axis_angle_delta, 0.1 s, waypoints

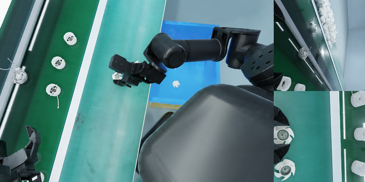R 383 -76 23, 54 28 -79, 49 -87 3, 36. L 472 339 131, 93 -25 -28, -26 -96 -1, 94. Camera 159 31 766, 15 -16 -98, -72 -70 0

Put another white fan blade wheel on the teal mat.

right position: 0.1 0.1 -0.8; rotation: -0.16 0.90 0.40 0.4; gripper: 2.5
